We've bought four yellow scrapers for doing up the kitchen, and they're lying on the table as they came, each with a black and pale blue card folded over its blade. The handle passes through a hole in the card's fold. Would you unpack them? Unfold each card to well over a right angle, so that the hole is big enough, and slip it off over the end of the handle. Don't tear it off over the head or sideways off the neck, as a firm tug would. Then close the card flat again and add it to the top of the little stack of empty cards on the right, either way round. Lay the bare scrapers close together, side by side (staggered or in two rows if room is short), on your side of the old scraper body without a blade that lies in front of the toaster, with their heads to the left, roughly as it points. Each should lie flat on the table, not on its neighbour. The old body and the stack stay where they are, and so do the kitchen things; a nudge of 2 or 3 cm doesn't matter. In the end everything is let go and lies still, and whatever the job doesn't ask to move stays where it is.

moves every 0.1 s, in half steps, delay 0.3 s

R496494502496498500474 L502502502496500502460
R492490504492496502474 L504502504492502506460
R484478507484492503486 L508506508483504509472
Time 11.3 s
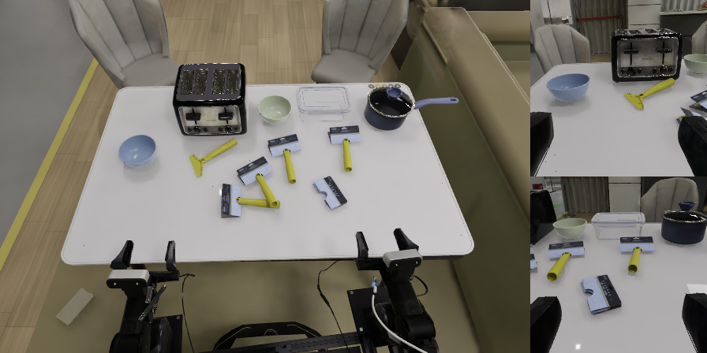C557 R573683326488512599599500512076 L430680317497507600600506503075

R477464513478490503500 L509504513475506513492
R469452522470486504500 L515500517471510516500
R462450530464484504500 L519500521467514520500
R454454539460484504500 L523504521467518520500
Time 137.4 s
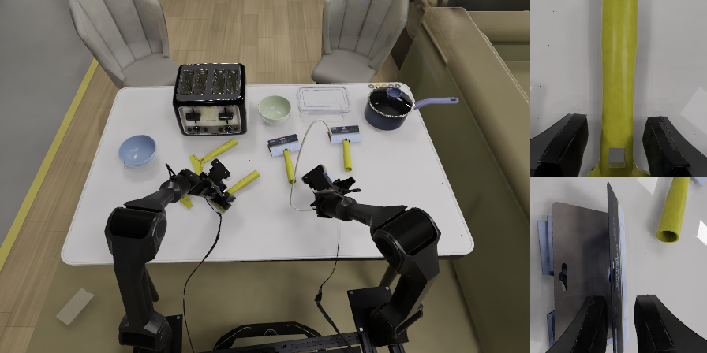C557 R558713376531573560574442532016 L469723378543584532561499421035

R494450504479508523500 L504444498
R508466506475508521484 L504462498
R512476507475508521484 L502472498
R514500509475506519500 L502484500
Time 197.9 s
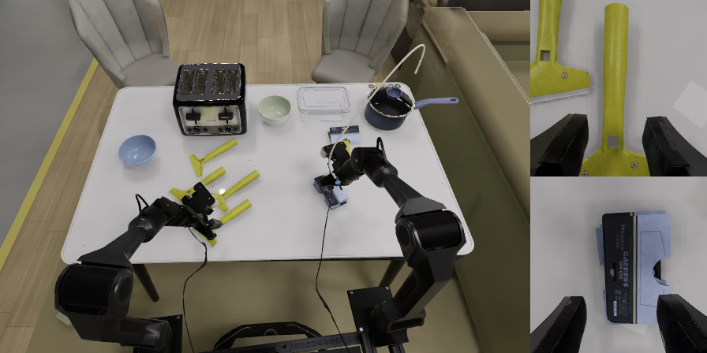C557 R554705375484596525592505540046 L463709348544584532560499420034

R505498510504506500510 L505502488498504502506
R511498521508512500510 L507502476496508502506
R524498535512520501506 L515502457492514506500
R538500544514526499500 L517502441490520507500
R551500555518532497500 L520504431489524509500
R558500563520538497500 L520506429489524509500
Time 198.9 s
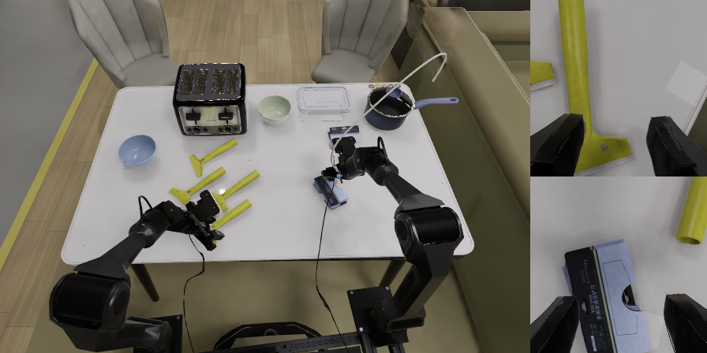C557 R561707387491592538599503516056 L466709337542588521548498412040

R536490540516518495500 L505508474496506502500
R532488536514514495500 L505508478496506502500
R530488534514514495500 L503508482
R528488532512512495500 L503508486
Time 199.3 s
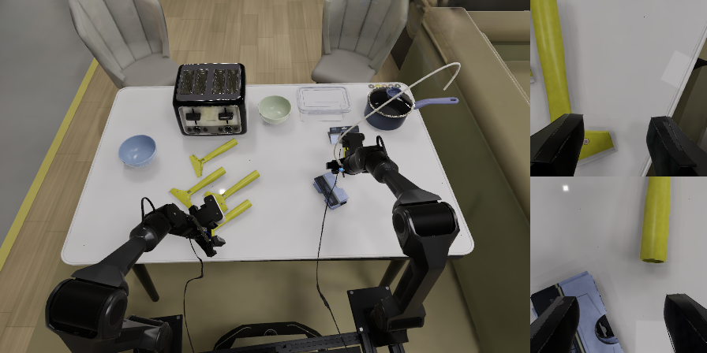C557 R568709393499590544600502500056 L467708333542589518544497410040

R524486527512508497500 L503506488
R521484523512506497500 L502502492500502500500
R519484521510504495500 L500498498
R515484519510502495500 L500498498502502500500
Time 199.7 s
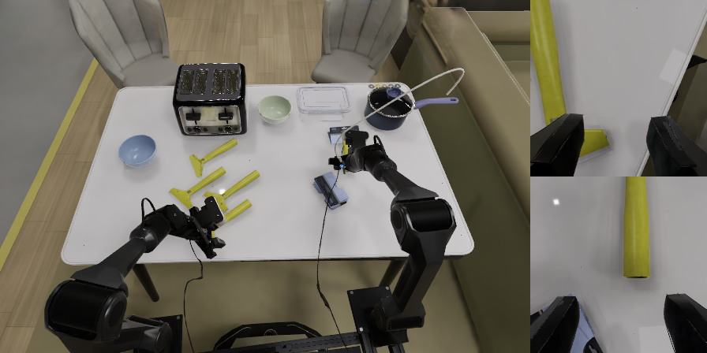C557 R570710396502589546600501493056 L467708333541589517543497410040

R513482515508500494500
R509482513508498494500
R510486509506498494500
R510492503502498496500
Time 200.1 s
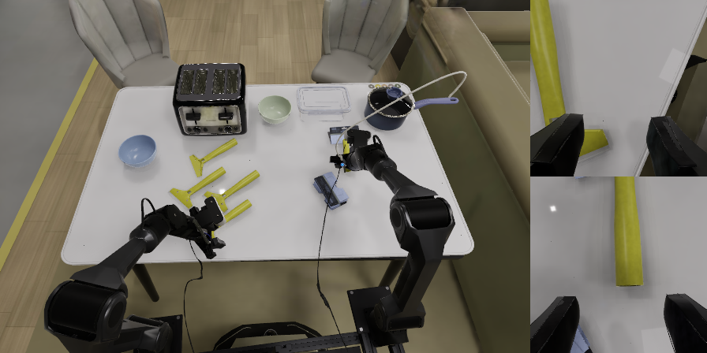C557 R571710397504588548599501490056 L467708332542589517543497410040

R510496501500498496500
R510492501
R510490503
R508488504502496496500
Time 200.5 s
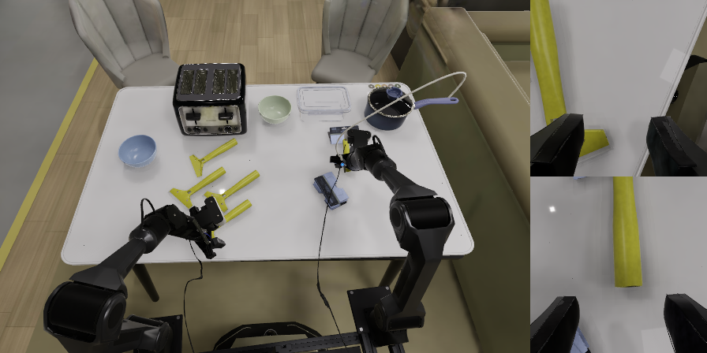C557 R571710397504588547599501490056 L467708333542589517542498409040

R508486504504496496500
R510486505504496494500
R510486505504498494500
R510486505504498496500
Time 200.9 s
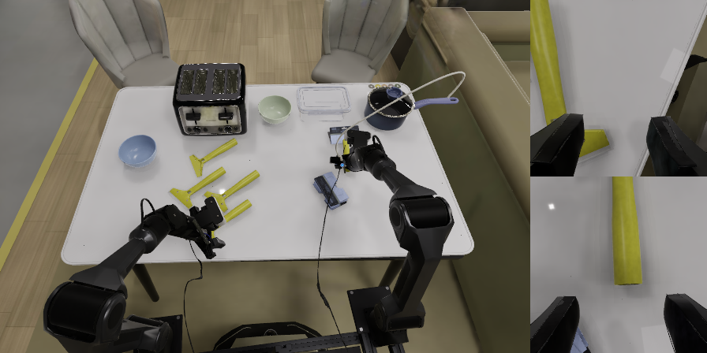C557 R571711397504589546599501490056 L467708332542589517542498409040

R510486505504498496500
R510486505504498494500
R510486505504498494500
R510486505504498496500
R510486505504496494500
R510486505504498494500
R513490513506496494500
R515496523506492492500
R520510535508490492500
R521516545510490493500
R519522545510492493500
R514520541508494494500
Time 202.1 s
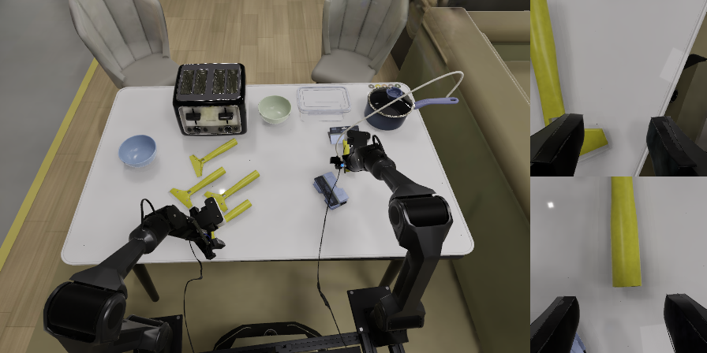C557 R573714399504589546600500492056 L467708332542589517542497409040

R510508533508494494500
R510502529510494495500
R510496527510494495500
R511492525510496495500
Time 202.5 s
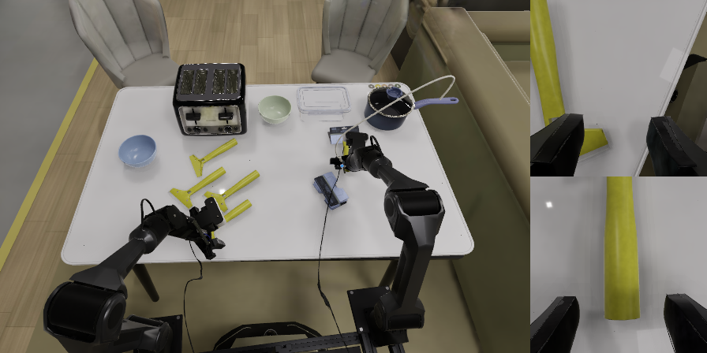C557 R574721403504589546600499493056 L467708332542589517542497409040

R509490523510496495500
R509486523510496495500
R509482521510496495500
R509478517508496496500
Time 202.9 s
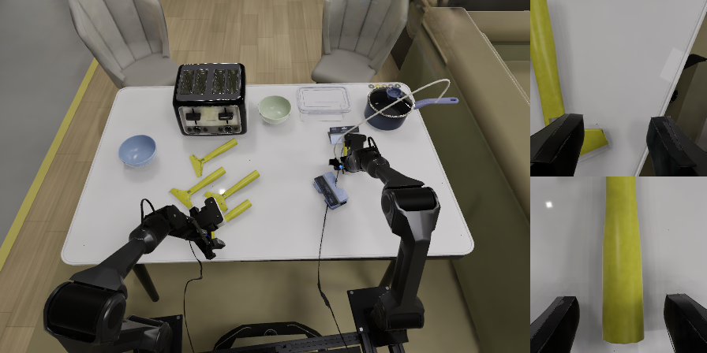C557 R574724405504588547600499493056 L467708332542589517542497409040

R507484510506498496500
R506488506504498498500
R504494502502500498500
R502494500
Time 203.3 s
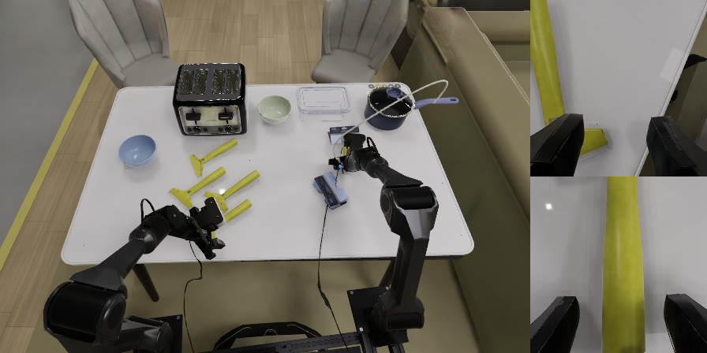C557 R574725406504588547600499494056 L467708332542589517542497409040

R504494500500500498460
R504494500500498498460
R504492500500496496460
R506492498500496496474
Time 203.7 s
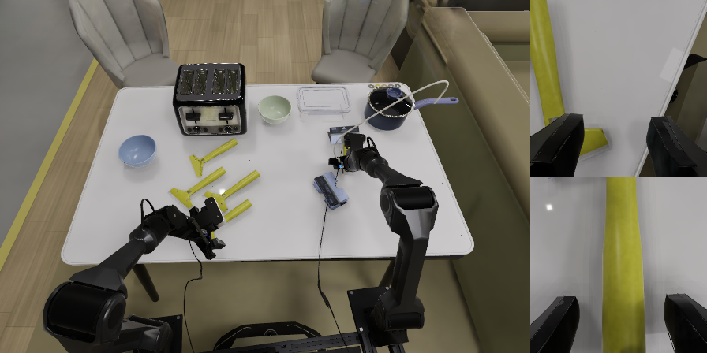C557 R574725406504588547600500492043 L467708332542589517542497409040

R506492498500496496474
R506492498500496496474
R506492498
R506492498
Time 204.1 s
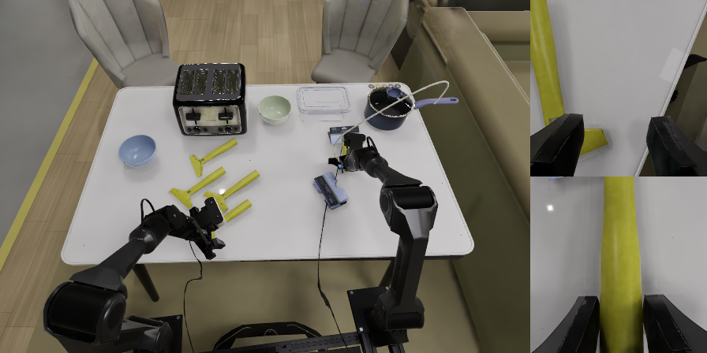C557 R574725407503588547600500492027 L467708332542589517542497409040

R506492498
R506492498
R506492498
R506494498
R504494498
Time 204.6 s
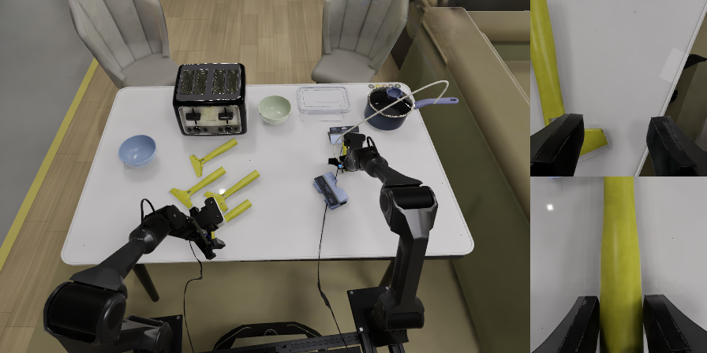C557 R574725407503588547600500493027 L467708332542589517542497409040

R504494498
R504494498
R504494498
R504494498
R504494498
R504494498
R504494498
R504496500
R502496500
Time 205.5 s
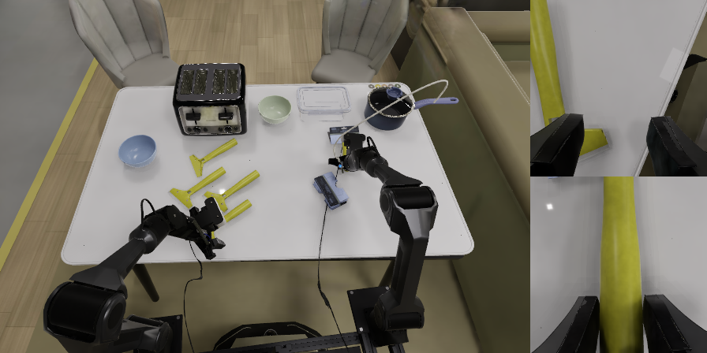C557 R574725407504588547600499494027 L467708332542589517542497409040

hold
hold
hold
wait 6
R500476504504500500490
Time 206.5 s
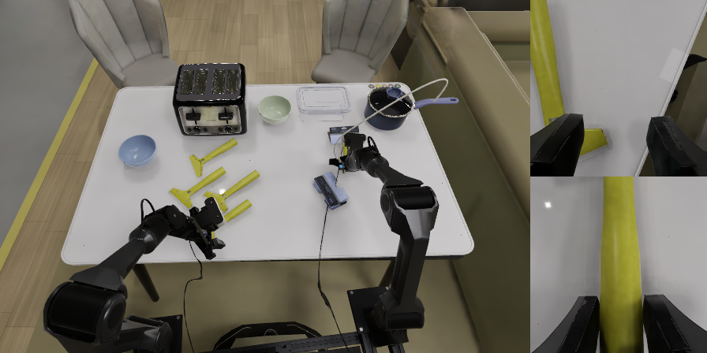C557 R574724406504588547600499494027 L467708332542589517542497409040

R500456504
R494432500506494500490
R490414497506490500490
R475428485510476503490
R463448474512466505490
R456470463512458505490
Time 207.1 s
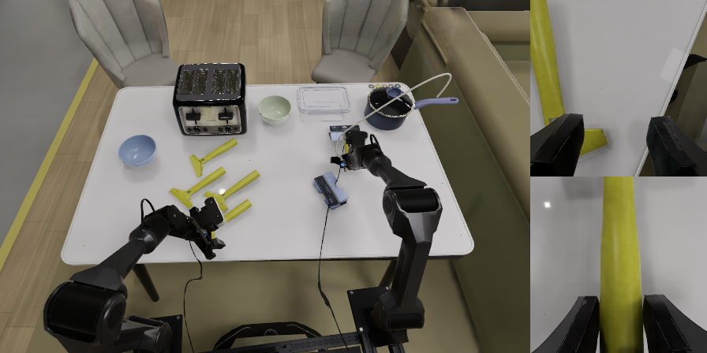C557 R574715405503588548600497498027 L467708332542589517542497409040

R454480461512458505490
R454478461514458505490
R454476463514458507490
R452480461512456509490
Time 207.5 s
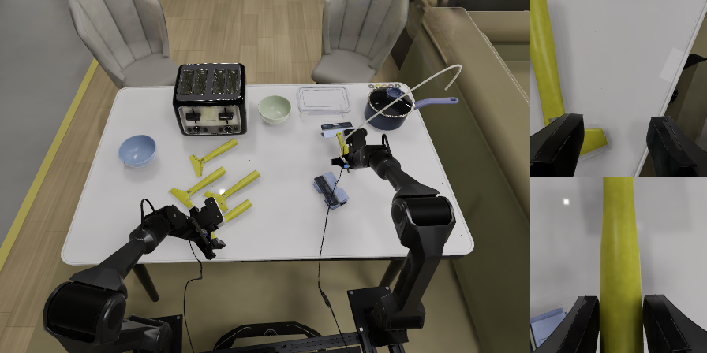C557 R569710398492586550598499518027 L467708332542589517542497409040

R448484457509456511490
R447490453503454510490
R443496449499454510490
R441500446497454512490
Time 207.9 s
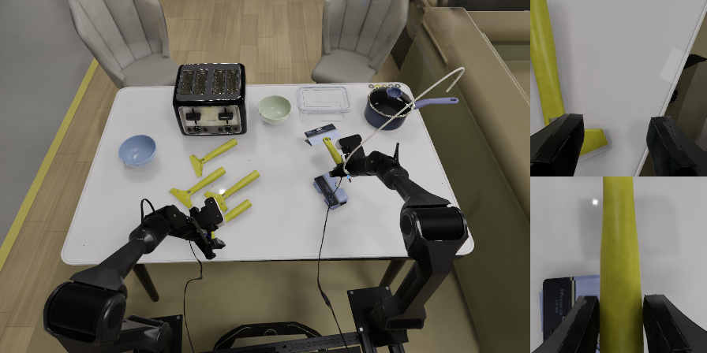C557 R561706389474582550589500545027 L467708332542589517542497409040

R441504444495454512490
R439504442493452514490
R437502440491452514490
R433502438489452515490
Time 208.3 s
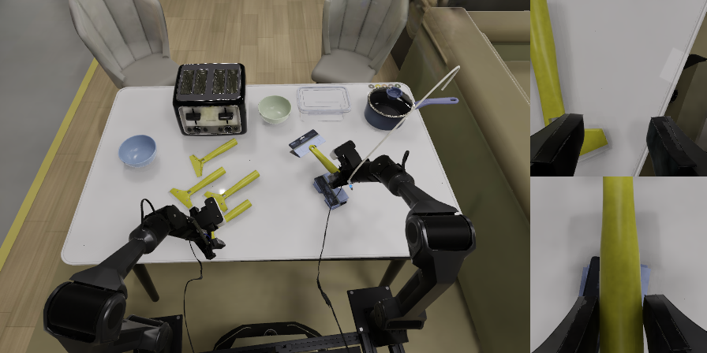C557 R555705382462581544576500565027 L467708332542589517542497409040

R432502436489452515490
R428500432489450517490
R424500429489448517490
R424498427487448517490
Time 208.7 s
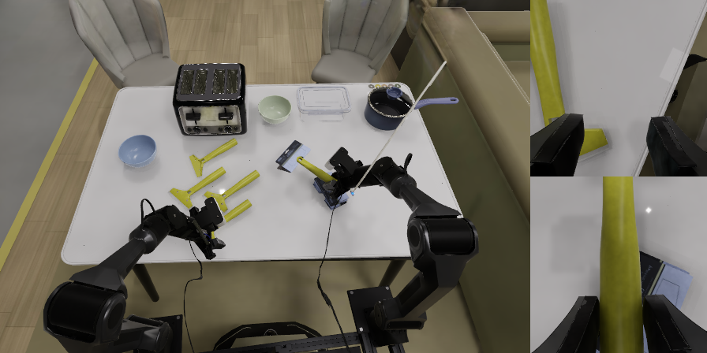C557 R550704374452581533557500582027 L467708332542589517542497409040

R426498428487448517490
R428498428485448517490
R430498430485446515490
R434512430483446509490
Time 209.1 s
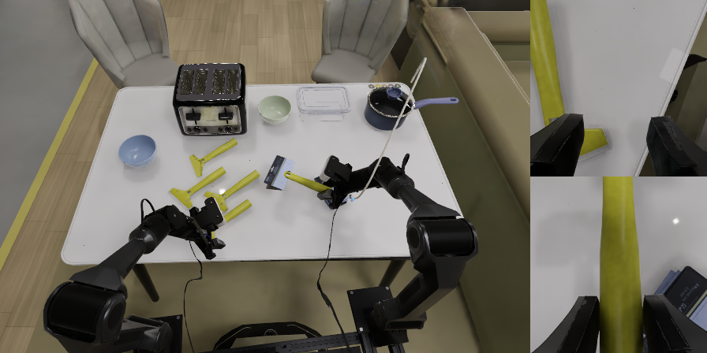C557 R541703364444581516530502595027 L467708332542589517542497409040

R436528426482448505490
R440540424482450501490
R442544423482452499490
R446542427480456499490
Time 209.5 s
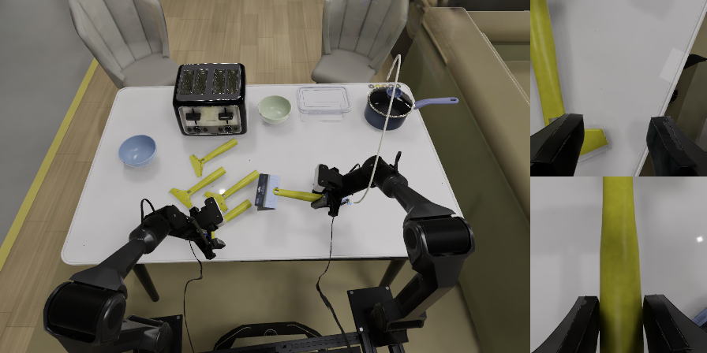C557 R535705357444583501504501600027 L467708332542589517542497409040

R450542429480460497490
R460548438480468499490 L504514502
R465554444480474501490 L510530503500502502500
R473560454480484503490 L516546505500506502500
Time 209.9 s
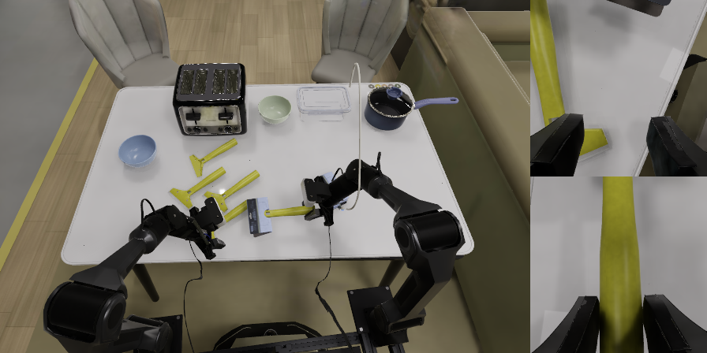C557 R530711349451586490482502598027 L467708332542589517542497409040

R476562457478490505490 L518556507500508502500
R480546461478496507490 L512542507502506500500
R480544463477498509490 L512536507502506500500
R478542463479498509490 L512530507502506500500
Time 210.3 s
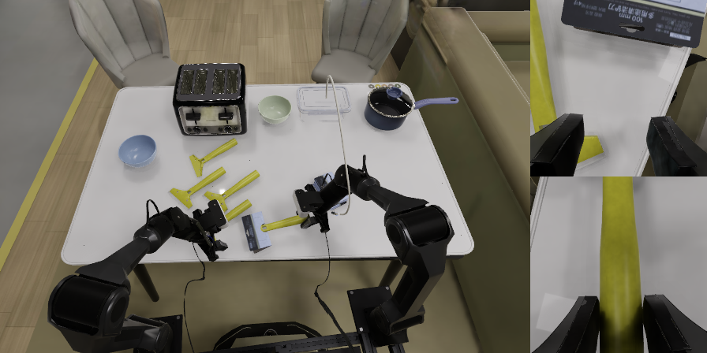C557 R529718347455588486474502596027 L470714332542589515539497408040

R478538463477498509490 L510526505
R480534461477498509490 L506522502
R480530461477500509490 L506518502500504502500
R480524461477500509490 L504514500
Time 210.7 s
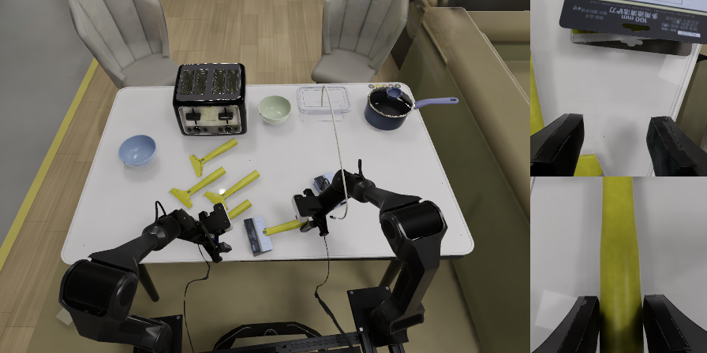C557 R529723347455588486473502596027 L472718333543589515537498407040

R480518461477500509490 L500510500
R480512467479500509490 L500506500
R482508471481500509490 L498504502
R485506477484500507490
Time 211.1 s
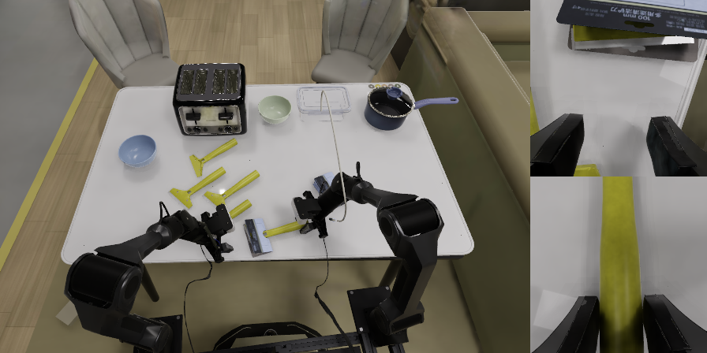C557 R529724347455588486473501596027 L473720333543589515537498407040

R485502481486500507490
R487500485488500507490
R487500483488500507490
R487502483486500507490
R487504479486500507490
R485504477484500507490
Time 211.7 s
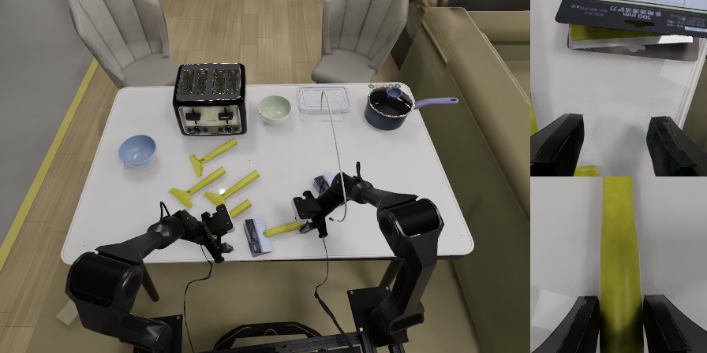C557 R529724348455588488473500596027 L473720333543589515536498407040

R485504477484498507490
R485504477484498507490
R485504475484498507490
R485504475484500507490
R485504475484500507490
R485504475484500507490
R485504475482498507490
R486506473482498507490
R485504475484500507490
R487506475484500507490
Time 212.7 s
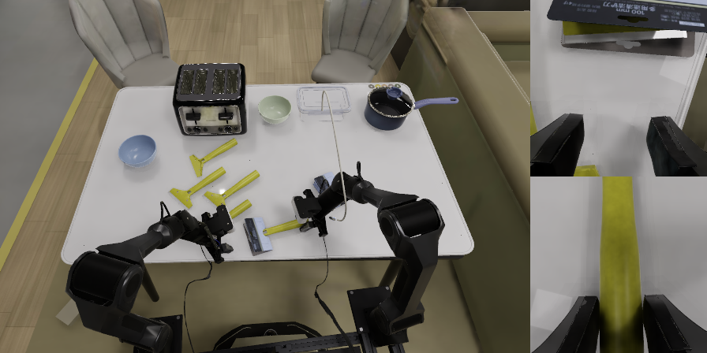C557 R529724349455588489474499596027 L472721333542589514536498407040

R487506475484500507490
R487506475484500507490 L516498509502498498500
R487506475484500507490 L531496518
R487506475484500507490 L555498525504498498500
R489504479486498505490 L570498528
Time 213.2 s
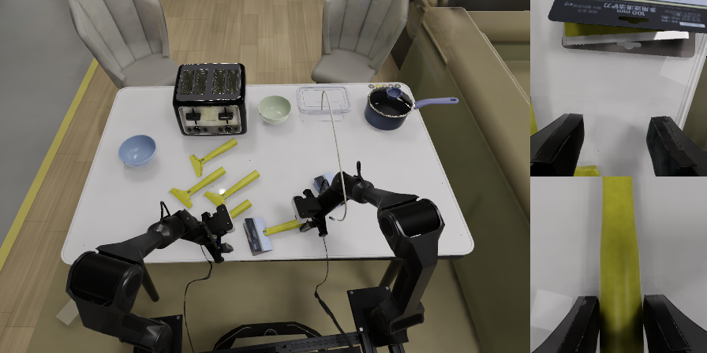C557 R529724349455588489473499596027 L473721334542589515536498407040

R493502484490498503490 L571498526504498498500
R494500492 L565494524
R496500494 L561484522504500494500
R496500494 L559474517504500492500
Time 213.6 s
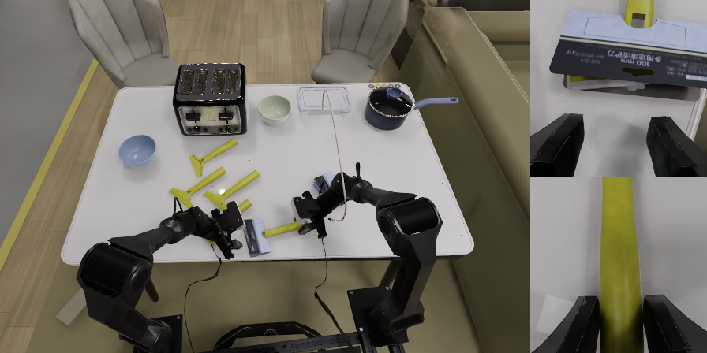C557 R527725346453587484473504596027 L484721338543589515535499406040

R496500494 L563464516507504488500
R496500496 L569460514505508484500
R496500496 L565464512505510484500
R496500494 L562468510505512482500
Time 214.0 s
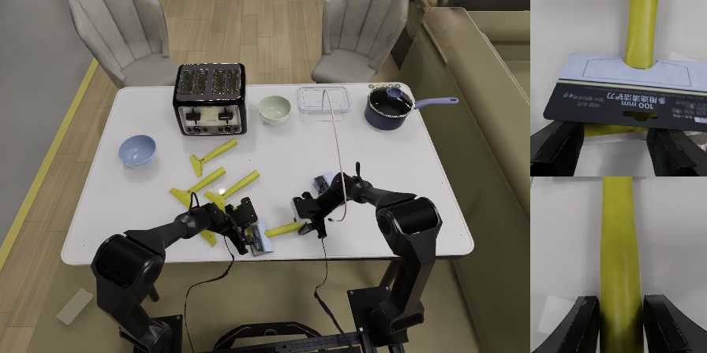C557 R527724346453586484473504596027 L493719341546587516533500405040

R496500494 L548474507505510486500
R496500494 L538478504505508488500
R496484492490500505490 L526482504503504490500
R495466488483500509490 L518484501503502490500
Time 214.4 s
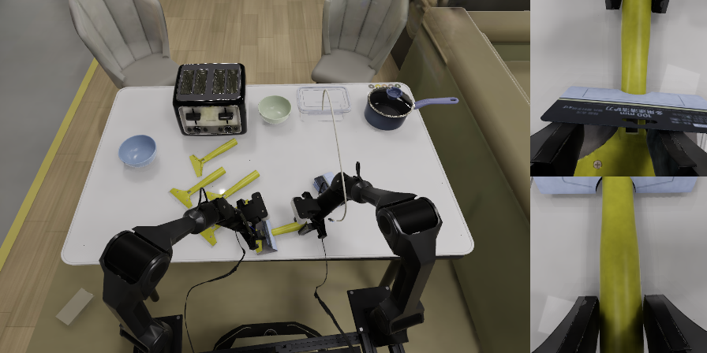C557 R527724346453586483474504596027 L500716343552584515527500404040

R494468492486500507490 L514484501502500492500
R496478496492502506490 L512484501502500492500
R498488498 L522482505502498492500
R496490498 L533480510502496492500
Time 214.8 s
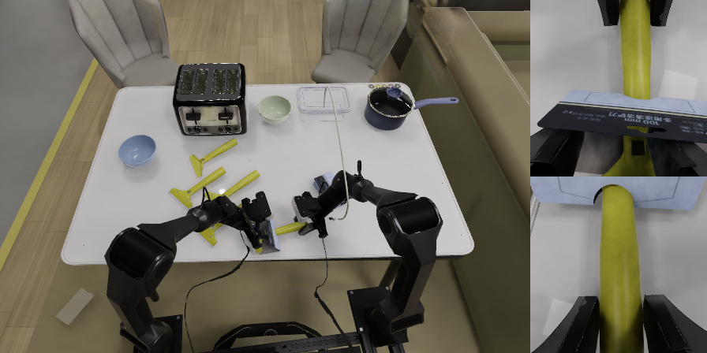C557 R527722345450584478473508596027 L503716343555582514525500403040

R500490506502500500490 L545476515504496492500
R503490514508500496490 L551474517504496492500
R501490512508500498490 L553472517506496492500
R499492510506500498490 L553468517506498492500
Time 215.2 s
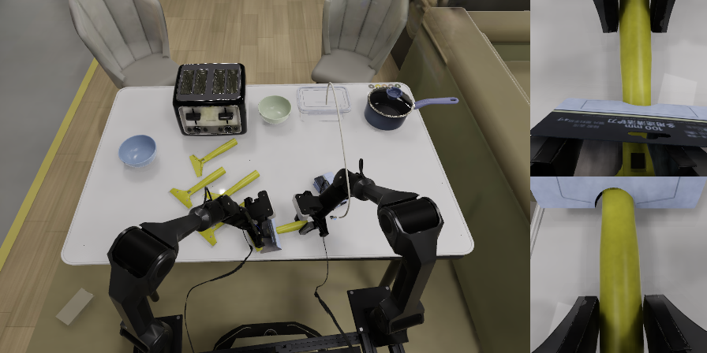C557 R528722345450584479474509596027 L506716344556581514525499403040

R498492506 L545468515506498492500
R498492504 L535470512506498492500
R498492504 L523472509506496494500
R498492504 L516472507506496494500
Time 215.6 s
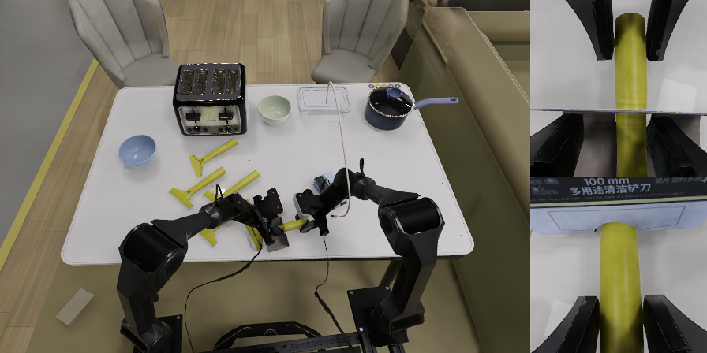C557 R528721346451585480473507596027 L513716346558580514525499403040

R496492504 L496474502504496496500
R496492504 L478476497504498498500
R496492504 L458484492504498502500
R496492504 L447490487504498504500
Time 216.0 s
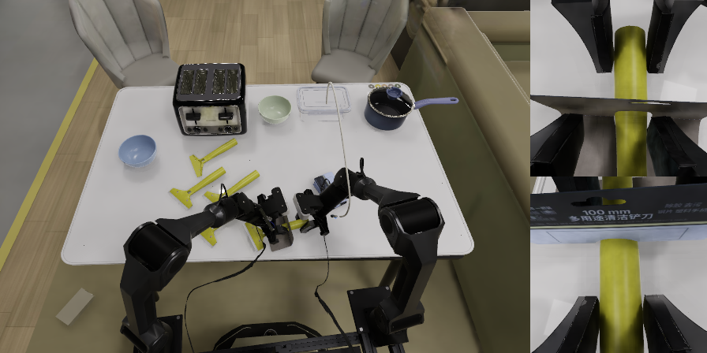C557 R528721347451585480473507596027 L515716347558580514525499403040

R496492504 L450490491
R496492502 L464496494504498502500
R498496502 L476500499
L482500499502496500500
